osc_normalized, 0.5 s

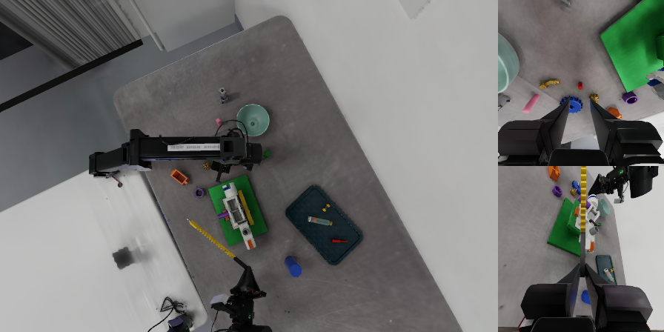R 297 -230 123, 48 67 -57, 75 4 66, 8. L 386 140 76, -17 17 -97, -68 -73 -1, 34. Camera 413 -17 936, 5 10 -99, 88 -47 0

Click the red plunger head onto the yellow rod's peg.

[0.000, 0.000, 0.000, 0.000, 0.000, 0.000, 1.00, -0.025, 0.005, -0.103, 0.021, 0.032, -0.325, 0.20]
